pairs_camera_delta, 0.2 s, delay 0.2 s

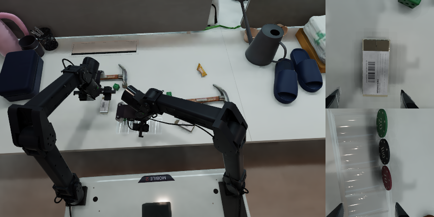R -93 46 842, -24 29 93, 9 -94 31, 52. L -283 -44 907, 0 29 96, 100 -2 0, 61. Camera 842, -2 -49 -87

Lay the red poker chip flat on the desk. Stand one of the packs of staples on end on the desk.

R: position x=-8 y=+6 z=-1 rotation rx=-3.4 ry=+2.0 rz=-5.6 grip=-2 | L: position x=+2 y=+3 z=+1 rotation rx=-4.7 ry=+0.3 rz=+0.0 grip=-1
